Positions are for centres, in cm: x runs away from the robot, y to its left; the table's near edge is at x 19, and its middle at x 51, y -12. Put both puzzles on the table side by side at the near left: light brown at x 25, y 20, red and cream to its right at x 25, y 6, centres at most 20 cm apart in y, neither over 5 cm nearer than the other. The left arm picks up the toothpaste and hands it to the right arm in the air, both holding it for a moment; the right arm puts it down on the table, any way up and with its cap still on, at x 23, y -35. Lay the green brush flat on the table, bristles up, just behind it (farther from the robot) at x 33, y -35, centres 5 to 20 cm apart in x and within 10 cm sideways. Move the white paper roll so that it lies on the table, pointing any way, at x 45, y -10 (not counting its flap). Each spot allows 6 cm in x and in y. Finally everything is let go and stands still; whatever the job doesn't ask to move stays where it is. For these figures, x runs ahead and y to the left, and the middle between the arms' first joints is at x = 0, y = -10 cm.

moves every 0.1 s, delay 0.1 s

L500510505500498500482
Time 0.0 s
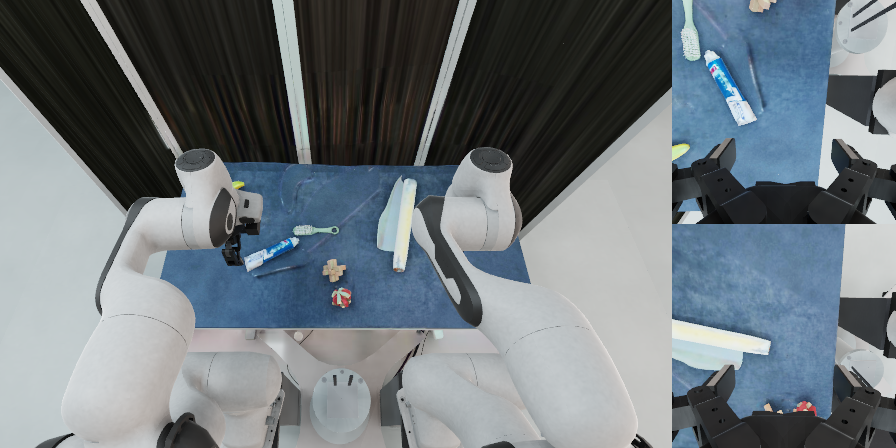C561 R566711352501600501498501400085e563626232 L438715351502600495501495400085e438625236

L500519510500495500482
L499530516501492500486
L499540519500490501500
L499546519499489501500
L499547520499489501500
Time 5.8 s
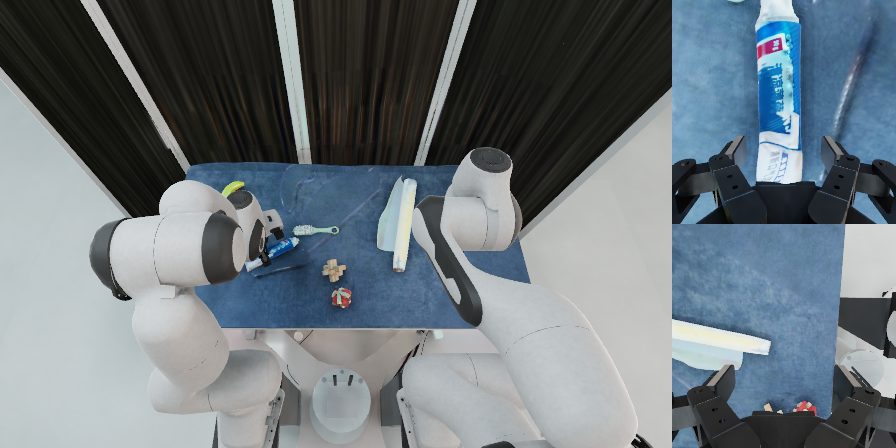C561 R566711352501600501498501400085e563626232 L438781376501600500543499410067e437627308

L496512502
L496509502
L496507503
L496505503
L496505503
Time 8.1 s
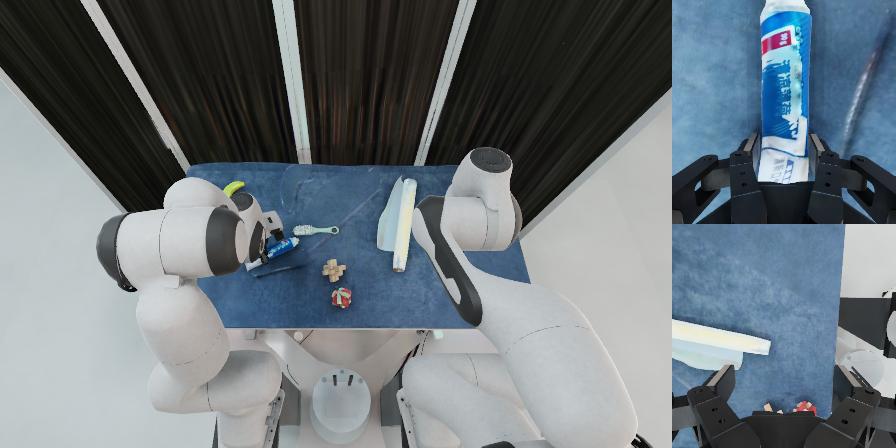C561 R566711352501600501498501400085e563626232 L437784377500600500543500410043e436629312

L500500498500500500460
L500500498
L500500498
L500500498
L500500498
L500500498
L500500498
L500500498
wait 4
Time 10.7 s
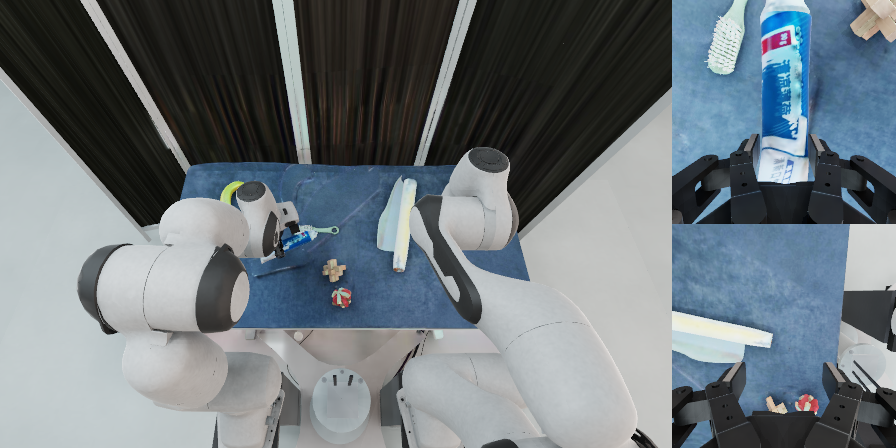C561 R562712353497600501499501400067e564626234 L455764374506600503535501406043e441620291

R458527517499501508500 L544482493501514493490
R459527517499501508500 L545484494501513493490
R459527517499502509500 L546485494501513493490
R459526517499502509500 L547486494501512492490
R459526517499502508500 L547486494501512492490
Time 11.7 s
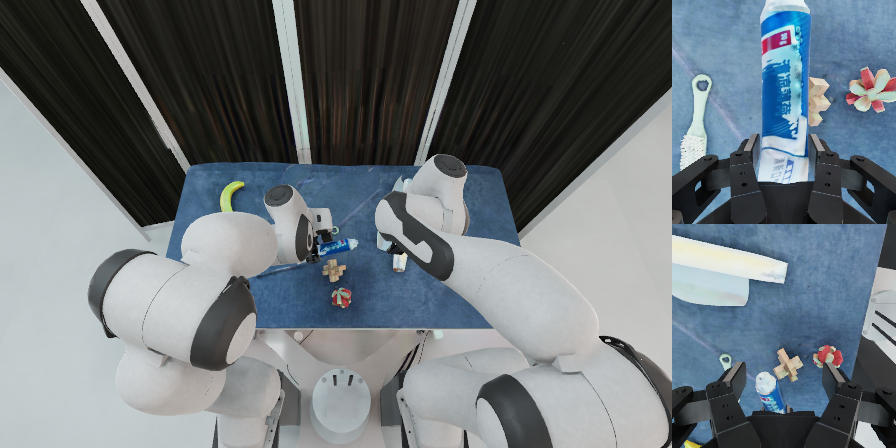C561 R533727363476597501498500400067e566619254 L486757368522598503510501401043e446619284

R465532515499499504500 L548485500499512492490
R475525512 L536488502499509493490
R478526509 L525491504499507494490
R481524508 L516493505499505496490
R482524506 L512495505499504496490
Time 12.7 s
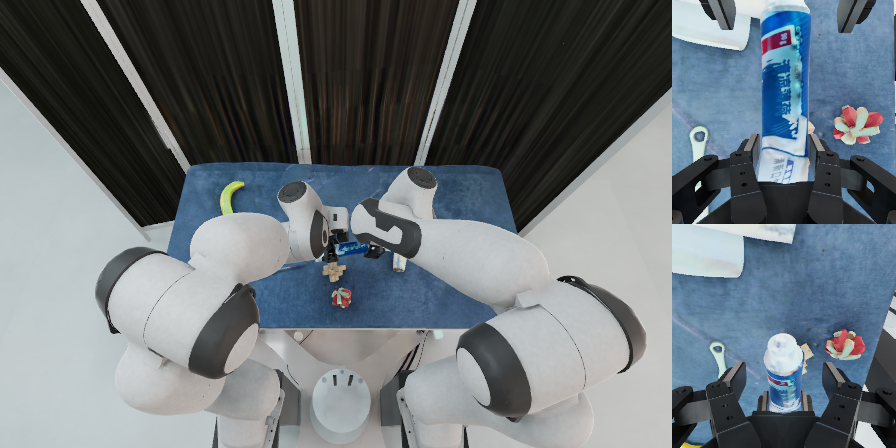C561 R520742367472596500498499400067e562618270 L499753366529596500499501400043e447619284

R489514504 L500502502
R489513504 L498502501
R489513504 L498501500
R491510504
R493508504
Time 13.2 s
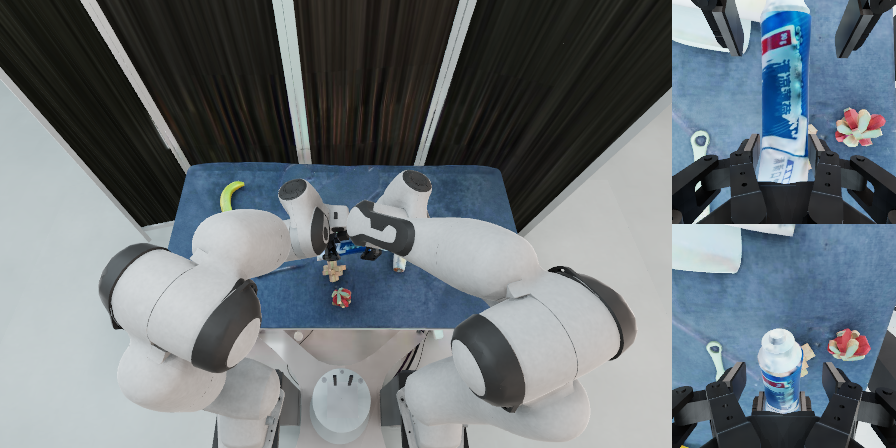C561 R518745367472596499498499400067e561618273 L500754367530595499498500400043e447619285

R494506504
R495505503
R495505503
R495504502
R497504502
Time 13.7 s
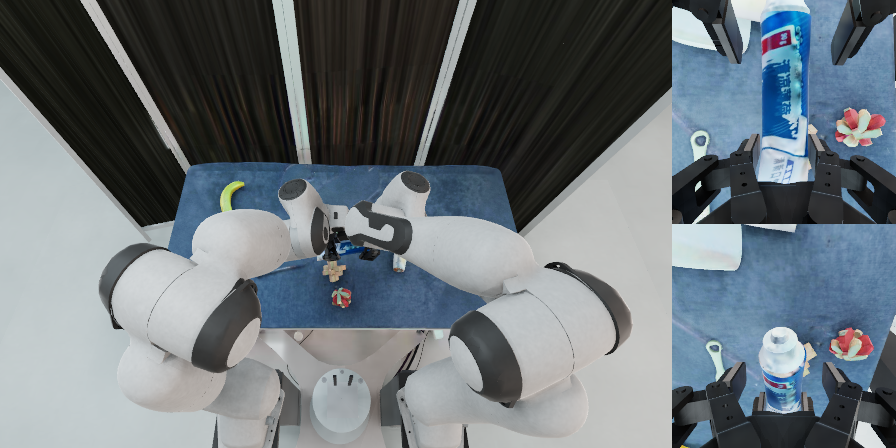C561 R517746367471596500498499400067e560618275 L500754367530595499498500400043e447619285

R498502501
hold
hold
hold
hold
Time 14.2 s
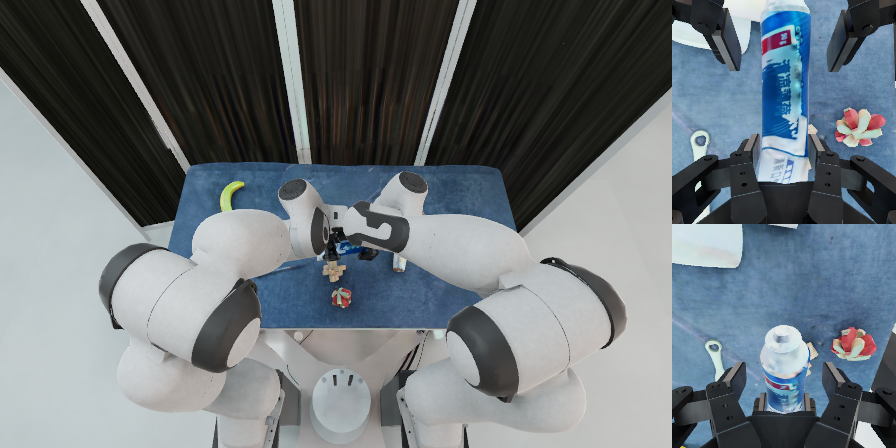C561 R516747368471596500499499400067e560618276 L500754367530595499498500400043e447619285

R501499500500500501460
R501499499500500501460
R501499499500500500460
R501499499500500500460
R501499499500500500460
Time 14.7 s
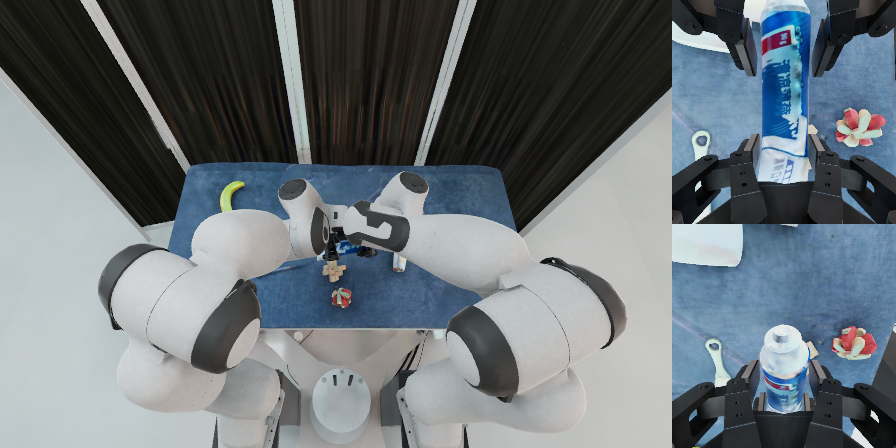C561 R516747368470596500499499400041e560618276 L500753368530595500498500400043e447619285

R502499499500500500462
R502499499500500500463
R502499499500500500463
R501499499
R501499499
R501499499
R502499499
R501499499
R501499499
R501500499
L500501498
L499501498
L499501499
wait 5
L499501499500500501527
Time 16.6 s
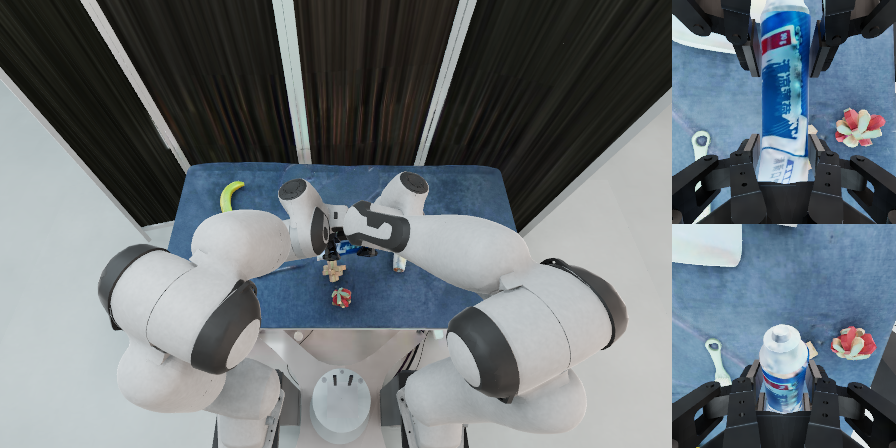C561 R516747368470596500499499400037e560618276 L500753367530595500498500400043e447619285

L499501499500500501527
L499501500500500501527
L500500501500500500519
L501499503500500500511
R498499500 L501499503
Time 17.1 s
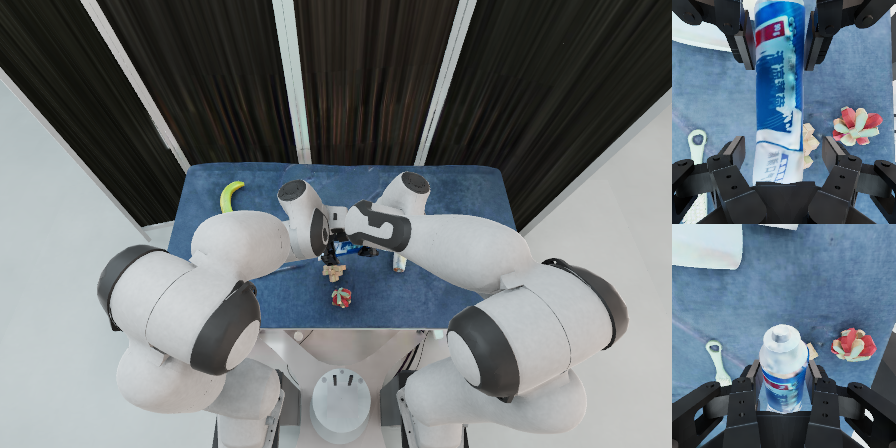C561 R517747368470596500498499400037e560618276 L499754366530596499498499400069e447619284

R498499500 L501499503
R498499500 L501499503
R498499500 L501500503
R498499500 L501500503
L501500503
L501500503
L494490502
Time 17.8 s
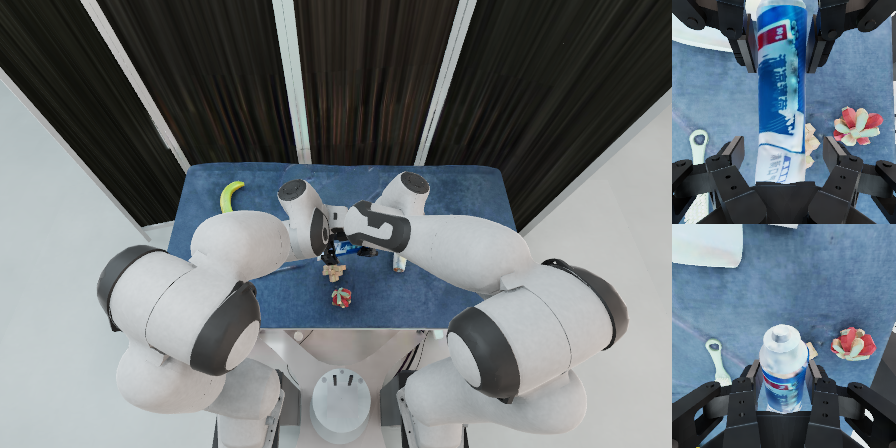C561 R517747368470596500499499400037e560618276 L499753367529596499498500400070e447619284

L487481501
L484477500500497503515
L482477499501495505515
R510504495500499501490 L488487496501491510510
R519508490500497503490 L494499494500488514500
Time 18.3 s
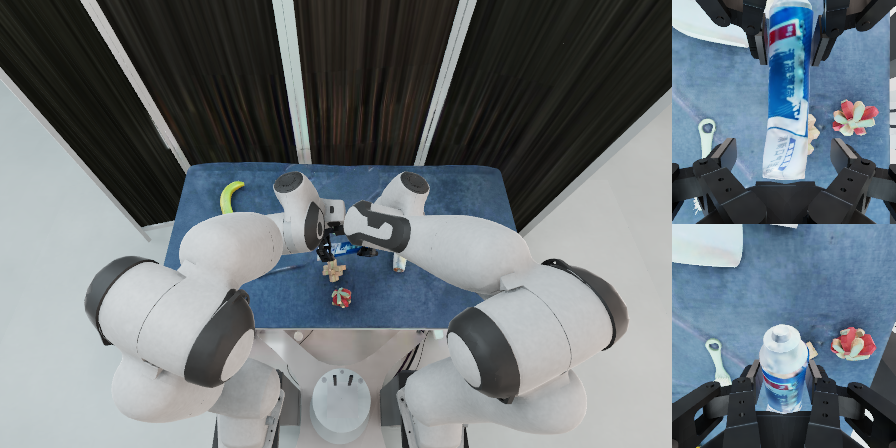C561 R517747367470596500499499400037e560618276 L496748368526596500501499400084e446619280

R530513484500496504490 L500512491499486517500
R538515480500495506490 L505520490498485518500
R541515477500495506490 L508525491497485518500
R541514476500494507490 L510528494496485517500
R540514476500494507490 L513529498494484517500
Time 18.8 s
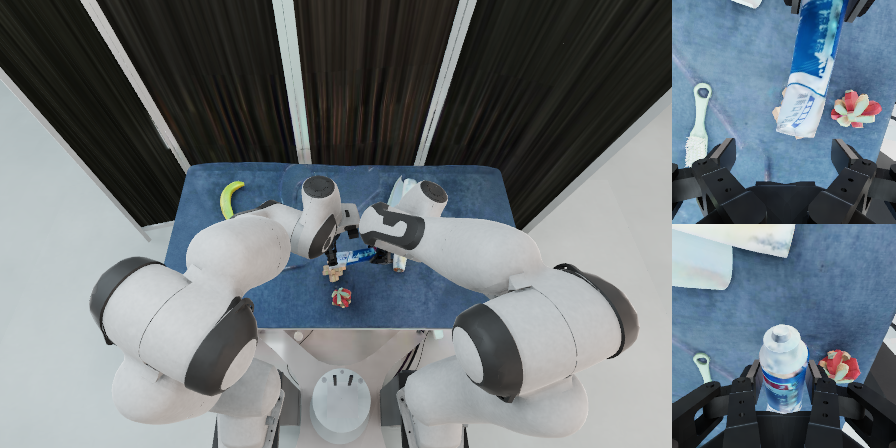C561 R527752363467594497505499400037e562618275 L494750365503600502519501402084e447619281

R538513476500494508490 L515530500493484516500
R538513477500494508490 L518530501493484515500
R537514477500494508490 L520531501492484515500
R537514477500494507490 L520529499492487513500
R537514477499494507490 L521526498492489510500
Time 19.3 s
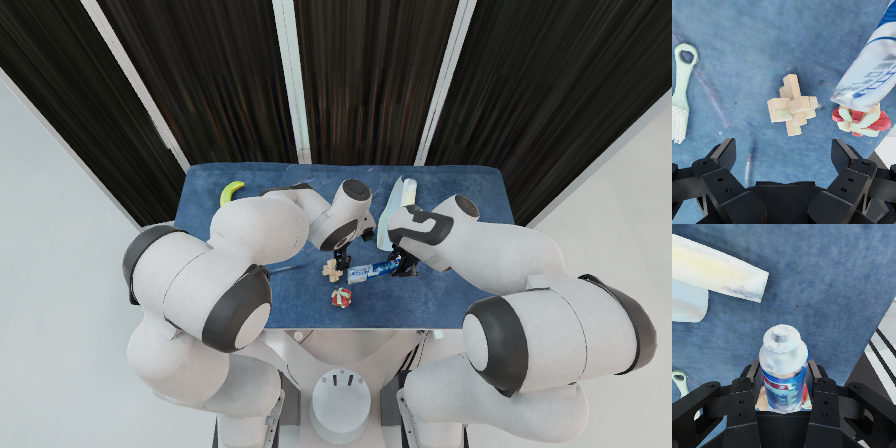C561 R542757355461592494514499401037e566618274 L495758364480598494538502408084e451622294

R537515478499494507490 L518520499494493506500
R538517478499494507490 L515514500496496503500
R539519478498493507490 L512509500
R540522477498492507490 L510506499
R541524477497491507490 L509505498
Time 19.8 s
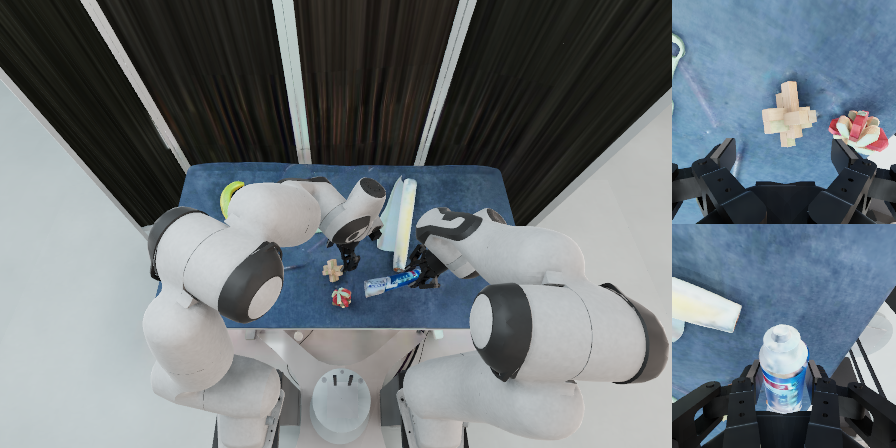C561 R554762347453588491521501402037e568618276 L498763364473595487546501411084e454626303

R541525478496490507490 L508505497
R541526480496490506490 L508505497
R541527482496492505490 L506504497
R531522488497494503490 L503503499
R527524489497496502490 L501501500
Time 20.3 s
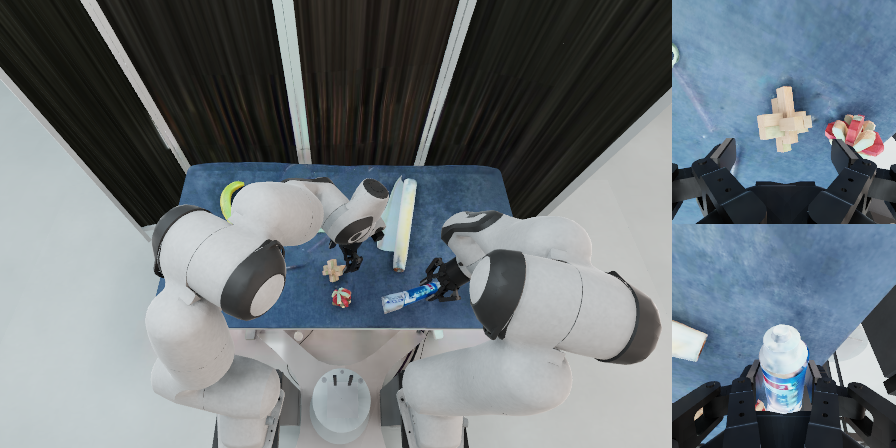C561 R567769339447584485530501405037e570620285 L500764363473595487546500411084e454627305

R522524491498497501490
R520524491498498501490
R516521494
R512520497
R509520500
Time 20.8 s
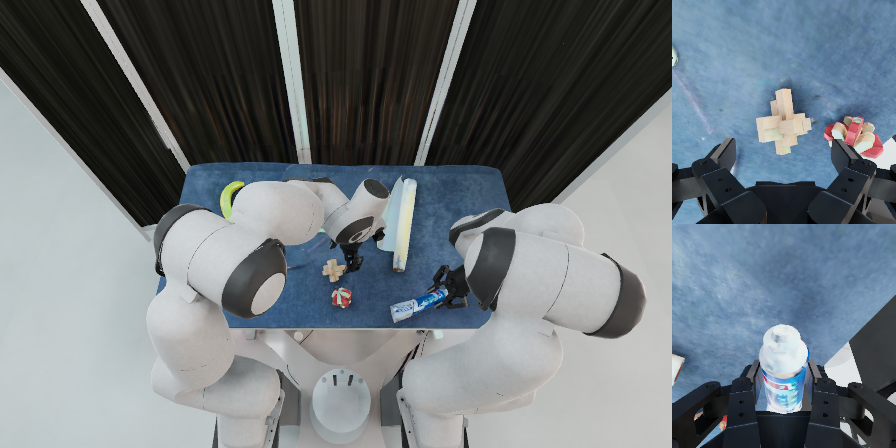C561 R573775336447583481533499406037e571622294 L501764364473595486546500411084e455627305

R507519501
R506519501
R506519501
R506519501
R506519501
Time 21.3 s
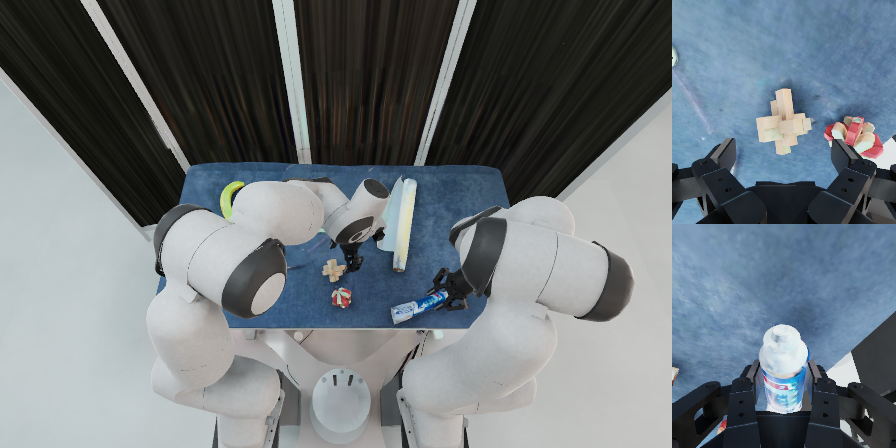C561 R573779335446582481533499406037e571624299 L500764364473595486546500411084e455627305

R506517501
R507514501
R507512501
R507510502
R506509502
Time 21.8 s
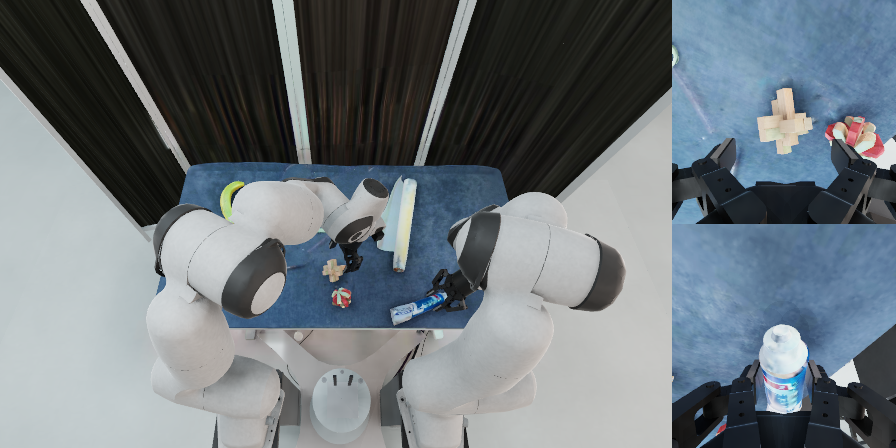C561 R573781335446582480533499406037e571625303 L500764364473595486546500411084e455627305

R506509501501501499522
R505508500500500499522
R504506499500500499522
R502504500500500499514
R501502500500500500506
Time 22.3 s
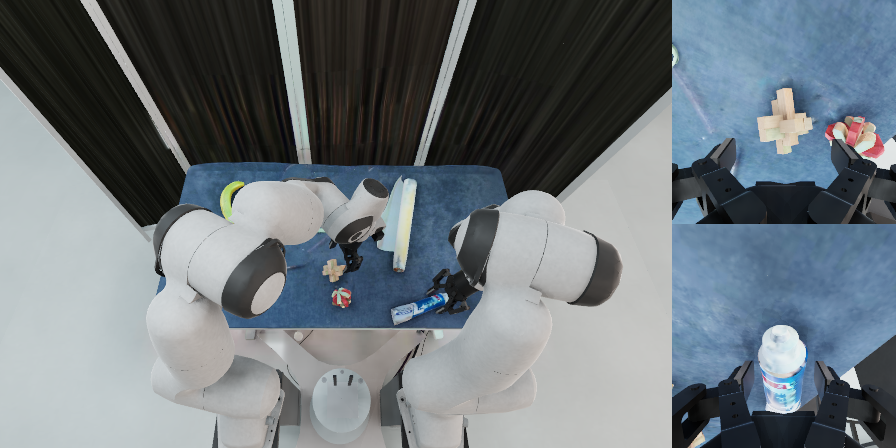C561 R574783336447582481533499406056e571626305 L500764364473595486546500411084e455627305

hold
hold
hold
hold
hold
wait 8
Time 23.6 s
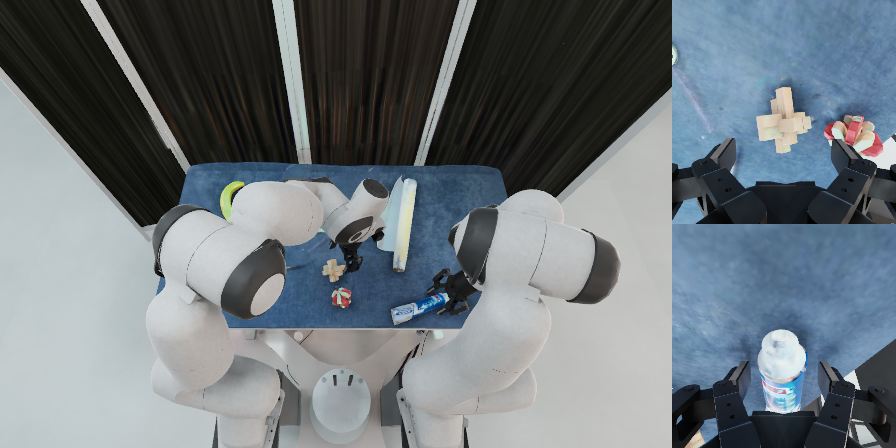C561 R575783336447583481533499406059e571626305 L500764363473595486546500411084e454627305

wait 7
R498484501 L498509499
R497469502 L496517497
R491458506 L494525497
R485452510 L494531499
R481456509 L495531502
R474464511501502495500 L494536503
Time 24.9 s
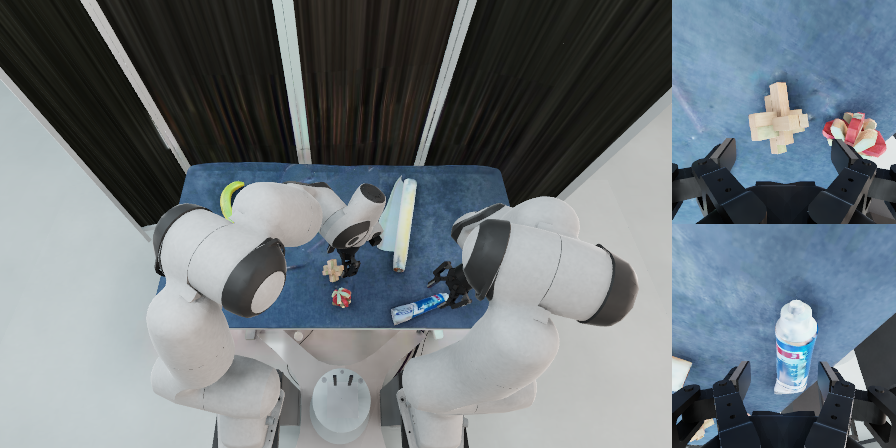C561 R573774339445582481533500406059e571623296 L498768361473595485545499411084e454628306

R469472513501504492500 L494538503
R473483508500503492500 L496532504
R474490509500503491481 L497530503
R478495509501503491481 L499527504
R480498510501503491485 L499525504503499500500
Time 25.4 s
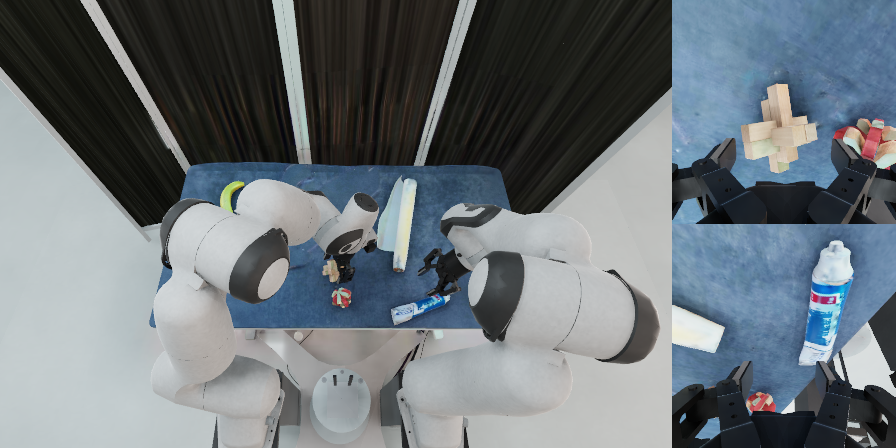C561 R564764345448584485530501405051e570619284 L495777360473595484545497411084e455630311

R484499508501503492494 L500522505503499500500
R485500508501503493500 L501517505503499500500
R487501507501503494500 L502514505503499500500
R488501507501503495500 L503511505503499500500
R488502506501503495500 L503510505503499500500
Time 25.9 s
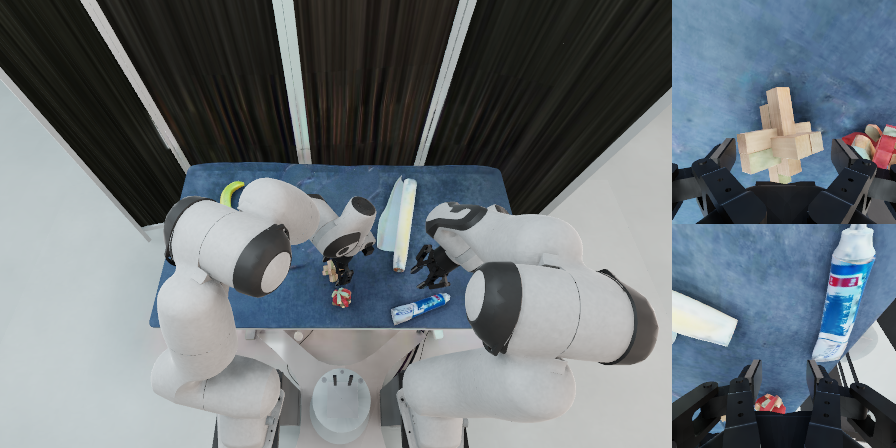C561 R559763348453587485529500404040e568619281 L494780359474595484544497410084e455632313

R488502506501503496500 L503510505503499500500
R488501507501503496500 L502510505503499501500
R488501507501503496500 L502509504
R491501506501503496500 L502507503
R493501505501503497500 L503503502
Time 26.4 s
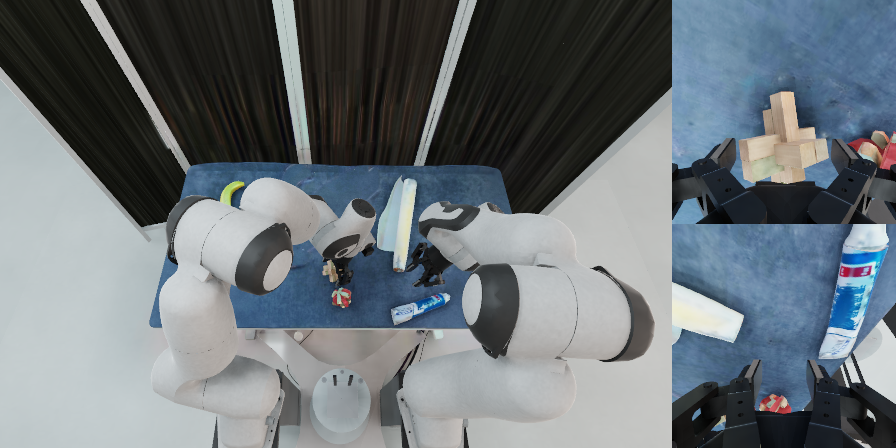C561 R556763350455588486528499404040e567619282 L494782360474595486545499411084e456633314

R495501504501503497500 L503500503
R496501504501502497500 L502498504
R496501504501502497500 L501498504
R496501503501502497500 L500499502
R496501502
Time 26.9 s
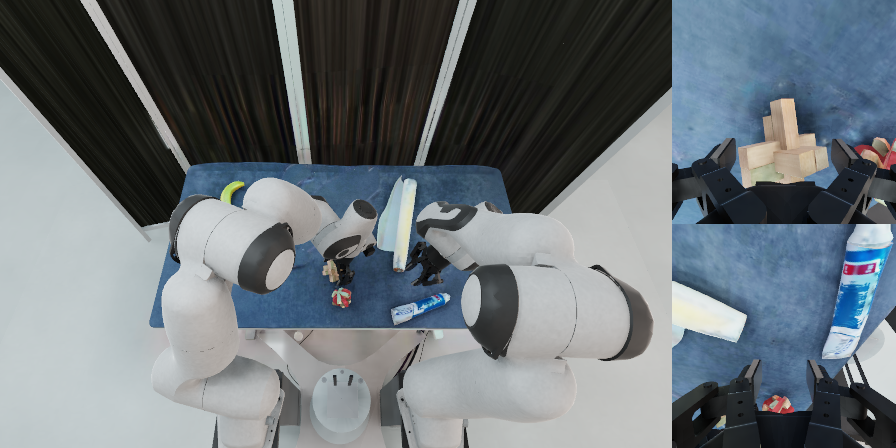C561 R555763351456589487527499404040e567619282 L495783361474596487545500411084e456633315

R497501500
R498501499
hold
hold
hold
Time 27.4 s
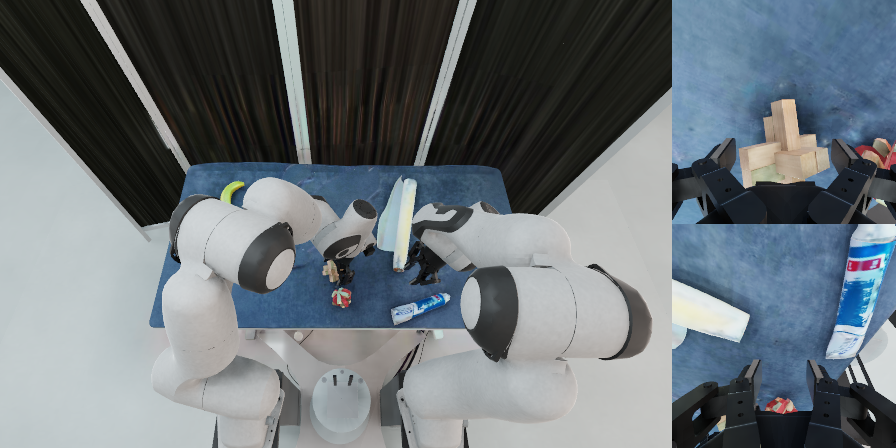C561 R554764351457589488526499403040e567619281 L495783361474596486545500411084e456633315

hold
hold
hold
hold
hold
L500499500500500500460
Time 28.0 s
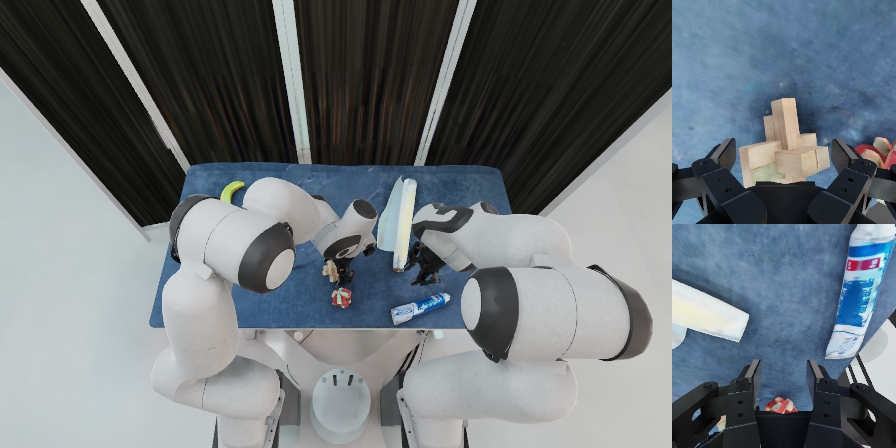C561 R554764351457589488526499403040e567619281 L495783361473595486545500411084e456633315

L500499500500500499460
L500499500500500499460
L500499500500500499460
L500500500500500499460
L500500500500500499460
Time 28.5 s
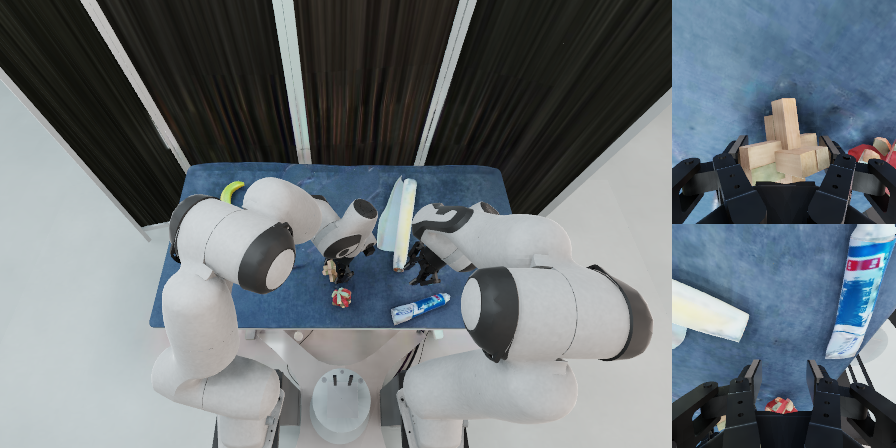C561 R554764351457589488526499403040e567619281 L495783361473595486545500411062e456633315

L500500500500500499460
hold
hold
hold
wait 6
L500500498
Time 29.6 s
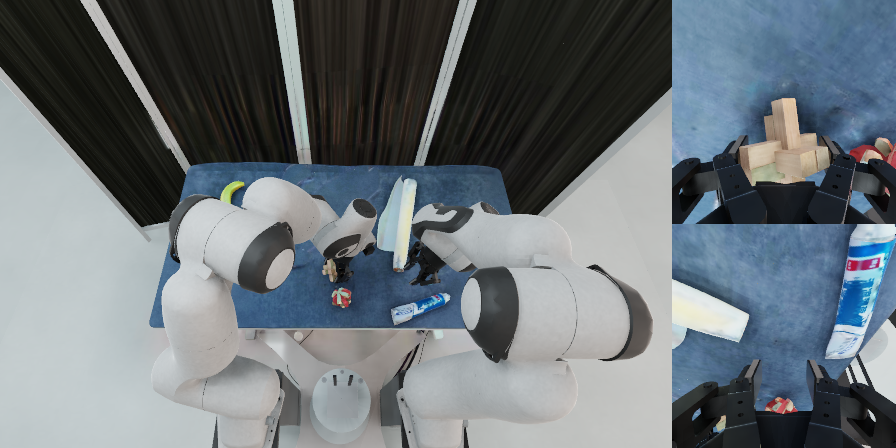C561 R554764351457589488526499403040e567619281 L495783361474596486545500411062e456633315

L500500498
L500500498
L500500498
L500500498
L500500498
L500500498
L500500498
L496487496
L492473495
R491500507501501499500 L481466492
R481500514501502497500 L469462491
R471500521501503495500 L459466488501494503490
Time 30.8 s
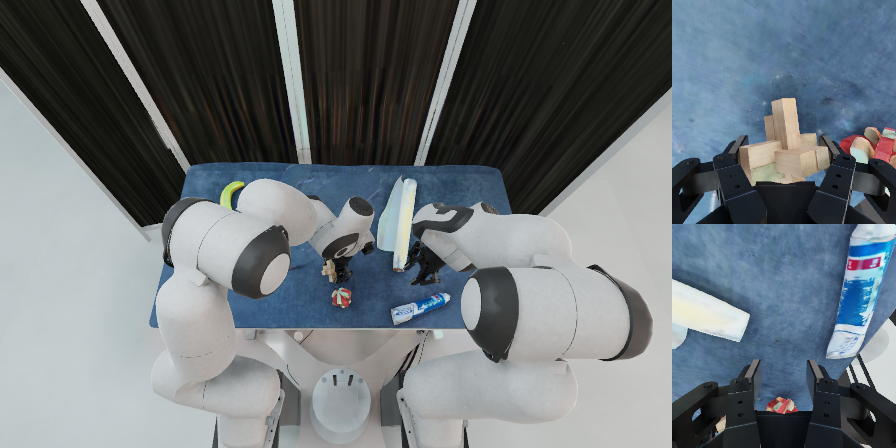C561 R553764351457589489525500403040e566619281 L494779360476596485546498411062e454630311

R463501526501503493500 L455471485501487503490
R459503528501504492500 L453478483500483503490
R458504529500504491500 L452482483500481503490
R459506529500505491500 L451486483500481503490
R460506530500505491500 L451488484501482503490
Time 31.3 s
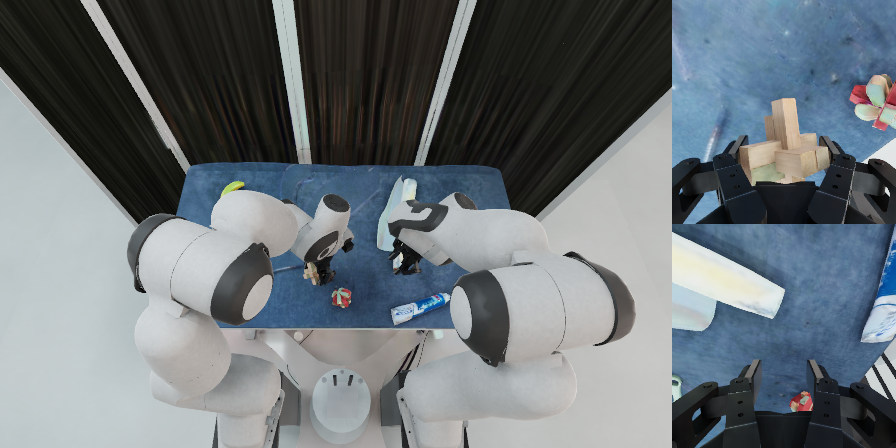C561 R541762360463592492522501402040e563619284 L479772354479596481560498420062e449624300

R461507530500505491500 L452489484501483502490
R462507530500505491500 L454491484502483502490
R463507530500505491500 L455492485502484502490
R463506531500504490500 L455493486502484501490
R462506531500504490500 L456494486502484501490
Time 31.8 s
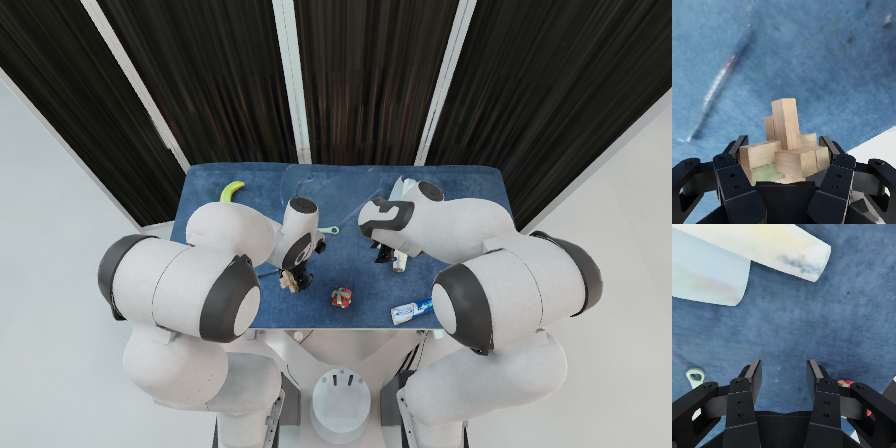C561 R529762369469595495516500401040e558620289 L463771348481595476574498433062e445621292

R461506531501504490500 L456494487502484501490
R460507532501504491500 L456495487502483501490
R460507531501504491500 L457495487502482501490
R460507532501505491500 L457497487502480501490
R460507532501505490500 L457499487502479501490
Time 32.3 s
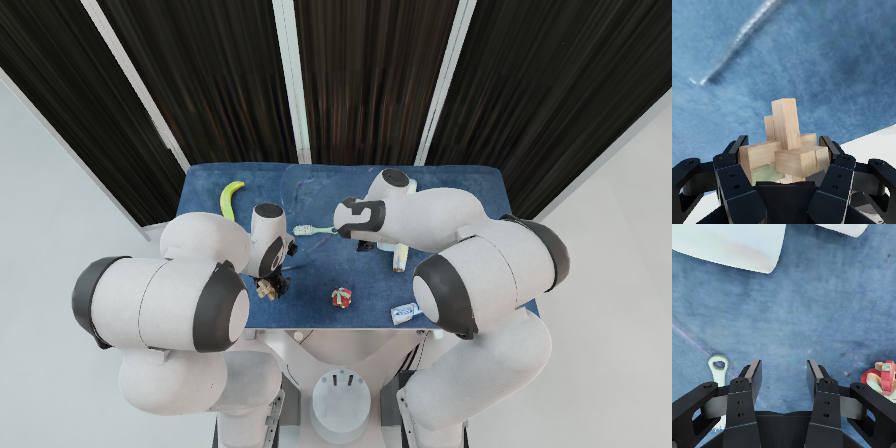C561 R514762379479598497511499401040e551624297 L445771341487595472588498452062e441619285

R459507532501505490500 L459501488502481501490
R459507532501505490500 L461503488502483501490
R460506532500504491500 L465511490502489501490
R462506531499504490500 L467518492502494502490
R474505524499503492500 L476516496501498502490
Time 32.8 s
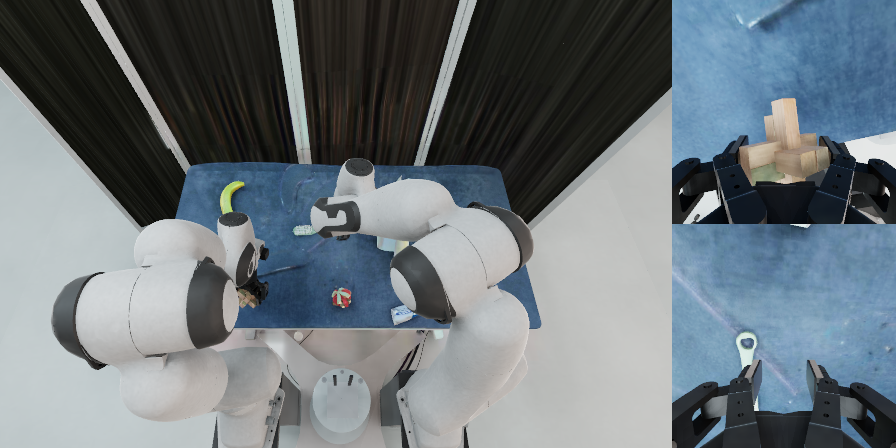C561 R500763390487599500506500400040e544628304 L430773335493596471596498471062e438619284

R476505522499503492500 L486521500
R479504520500503492500 L493524504
R480503519500503492500 L496525505
R482502515500503493500 L496522505
R484502513500502494500 L495516506
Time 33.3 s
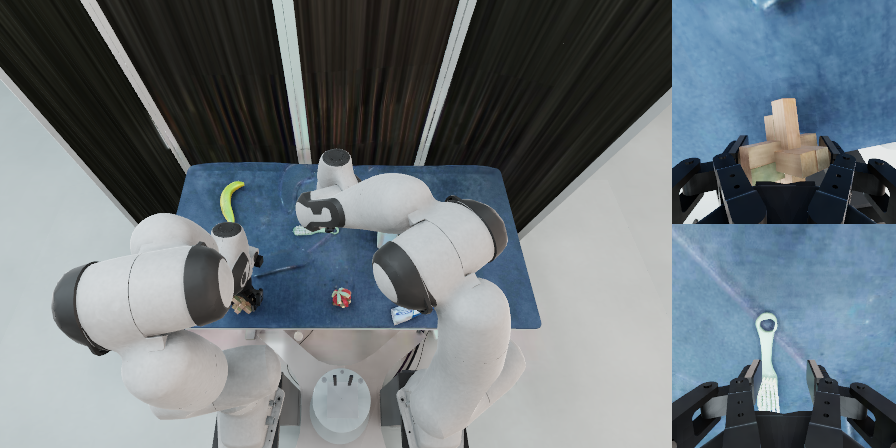C561 R491763396493600500503500400040e538633310 L427780333494596472596498471062e436620290

R487502512500502494500 L494509508
R489502511500502494500 L493505510499498503490
R489502510500502494500 L493503511500498503490
R489502509500502494500 L493502511
R490502508500501494500 L493503510
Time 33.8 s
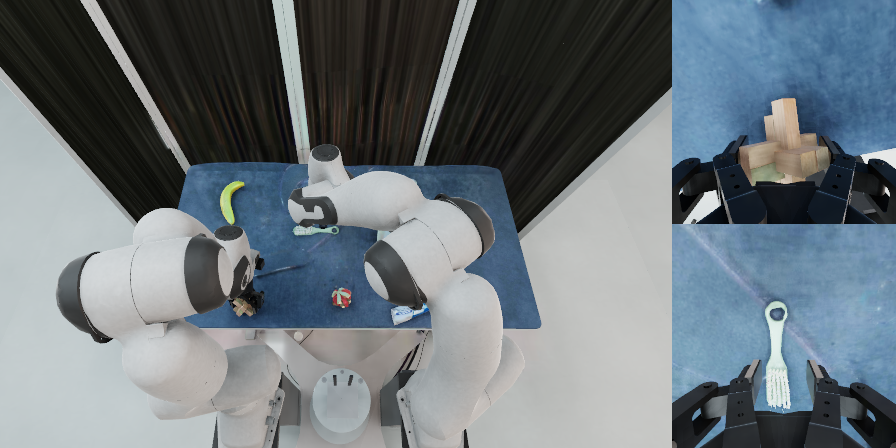C561 R487763400495600499501499400040e535636312 L427782332494596472596498472062e435621294

R490501508501501494500 L495503508
R492501507501501495500 L497503505
R495501505501501495500 L500502503
R497501503500501496500
R498501502500501496500 L501501500499501500523
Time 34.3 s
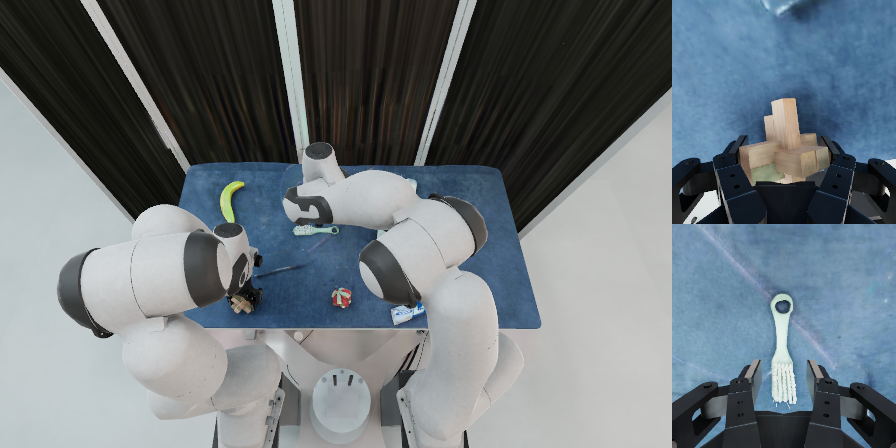C561 R485764401496600499500499400040e533637313 L425783334492596472596500473062e434622296

R498500502500501496500 L501501500499501500523
R498500502501501496500 L501501500499501500523
R498500502501500497500 L502500499499501500515
R498500501 L501499499499500500506
L501498499
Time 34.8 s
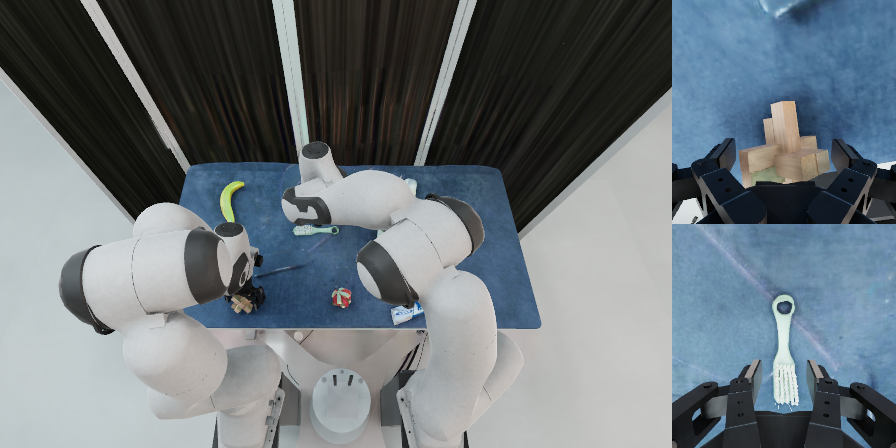C561 R484764402499600500500500400040e532638313 L425784335492596472596500473085e434622297

L500497499
L500497498
L500498498
L500498499
L500498499
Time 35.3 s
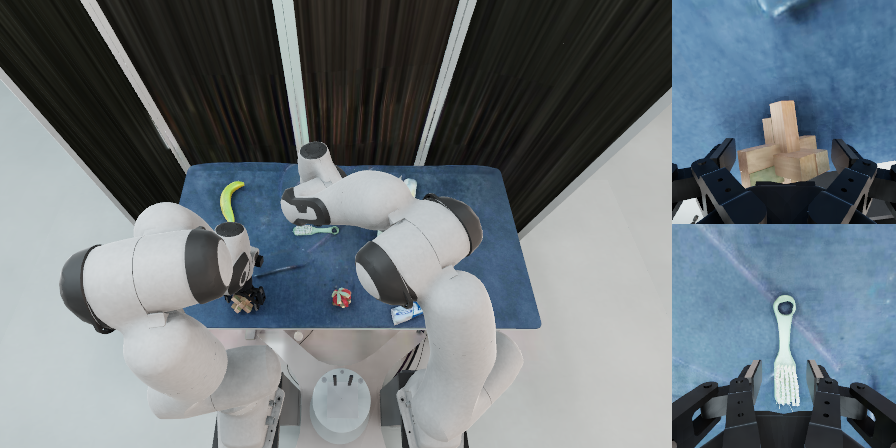C561 R484764402500600500500500400040e532638313 L425784334492595471596500473085e434622297

L501498500
L501498500
L501498500
L501498500
L500498500
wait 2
